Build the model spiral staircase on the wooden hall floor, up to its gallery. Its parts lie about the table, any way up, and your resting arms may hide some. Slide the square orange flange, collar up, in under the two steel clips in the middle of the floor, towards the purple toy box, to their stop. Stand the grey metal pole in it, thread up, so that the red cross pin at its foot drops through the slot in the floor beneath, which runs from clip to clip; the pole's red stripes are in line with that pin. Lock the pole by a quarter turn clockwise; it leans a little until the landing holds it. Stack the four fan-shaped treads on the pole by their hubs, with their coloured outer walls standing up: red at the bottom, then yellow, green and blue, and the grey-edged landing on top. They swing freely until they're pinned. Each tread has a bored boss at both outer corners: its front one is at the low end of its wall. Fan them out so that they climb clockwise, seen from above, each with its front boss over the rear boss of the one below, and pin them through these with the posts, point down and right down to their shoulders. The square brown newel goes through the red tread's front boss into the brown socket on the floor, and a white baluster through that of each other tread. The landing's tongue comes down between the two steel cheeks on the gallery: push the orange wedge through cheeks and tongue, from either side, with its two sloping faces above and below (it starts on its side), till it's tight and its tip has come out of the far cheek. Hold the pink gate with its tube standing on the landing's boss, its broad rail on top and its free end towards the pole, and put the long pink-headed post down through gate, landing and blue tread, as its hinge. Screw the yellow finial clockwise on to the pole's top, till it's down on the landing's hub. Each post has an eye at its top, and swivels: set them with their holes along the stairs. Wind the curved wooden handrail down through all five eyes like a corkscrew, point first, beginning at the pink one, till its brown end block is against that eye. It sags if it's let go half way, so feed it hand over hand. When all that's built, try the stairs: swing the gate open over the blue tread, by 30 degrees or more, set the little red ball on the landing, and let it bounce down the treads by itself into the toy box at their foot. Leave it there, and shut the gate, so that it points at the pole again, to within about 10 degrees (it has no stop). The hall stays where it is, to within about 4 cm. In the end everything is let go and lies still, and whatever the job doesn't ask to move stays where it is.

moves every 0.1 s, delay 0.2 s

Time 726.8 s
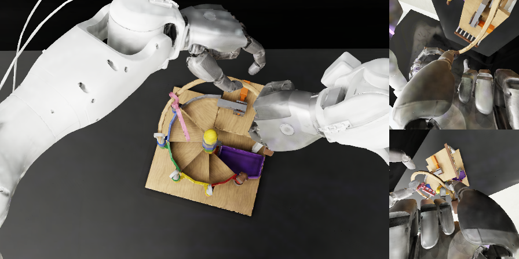C578 R527679293496590543600501508005e591588234 L516679313546580461566498575025e428626257

L502505499499501500500
L502505499
L502505498e499510500
L502504499e498511500
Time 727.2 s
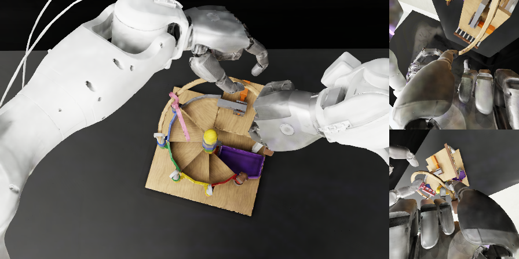C578 R527679293496590543600501508005e591588234 L517681312545579459567500574027e429627257

L501505499
L501504499499500501500
L501504499
L502504499
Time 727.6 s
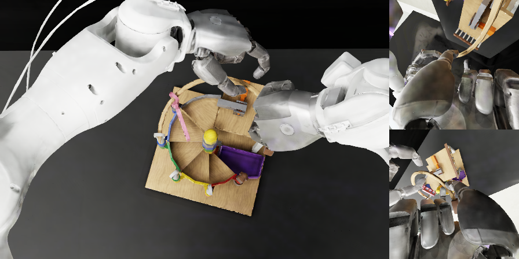C578 R527679293496590543600501508005e591588234 L518683312545580459567500574027e429630257

L502504499
L501503499e499509500
L501503499e499510500
L500504499
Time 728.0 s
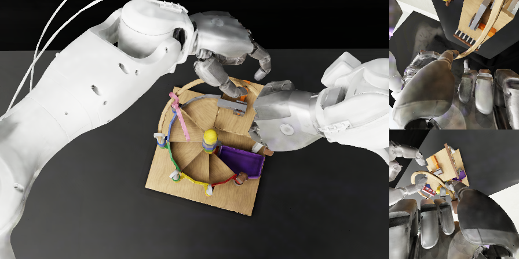C578 R527679293496590543600501508005e591588234 L518684311544580459567500574027e429631257

L501503499
L501504498
L501503498
L501502500500501500472
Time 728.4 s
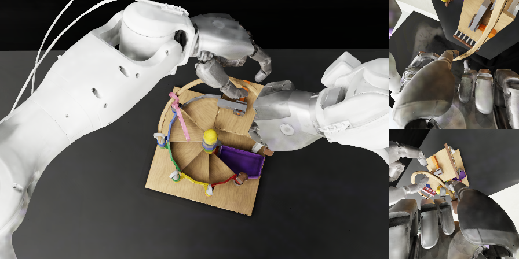C578 R527679293496590543600501508005e591588234 L519685311545579459567501574027e429633257

L500501500500500500472
hold
hold
hold
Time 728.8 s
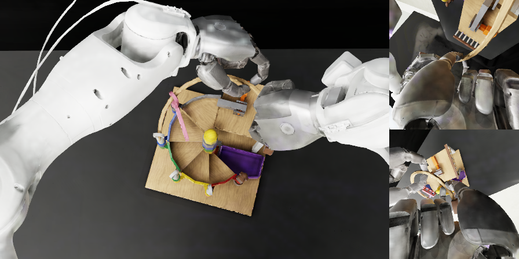C578 R527679293496590543600501507005e591588234 L519685310545579458568501574006e429633257

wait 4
R500500499500500500514
R500500499500500500507
R500499500500500500512
R501498500500500500511e492491499
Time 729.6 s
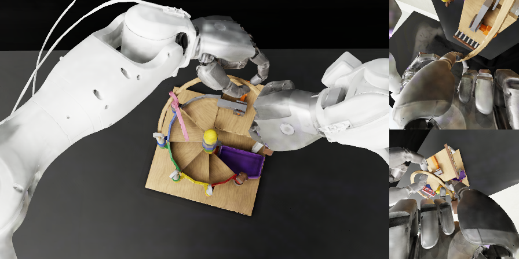C578 R527679293495590543600501508010e591587234 L519685311544580459567501574006e429633257

R501498500500500500511e490490499
R500498501501500500507
R501494497
R502488494
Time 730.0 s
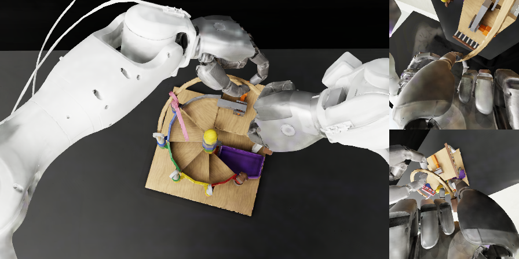C578 R527678293495590543600502508023e589585233 L519685310544580459567501574006e429633257

R502476495
R502466495e500482481
R501469498e499485484
R500475500
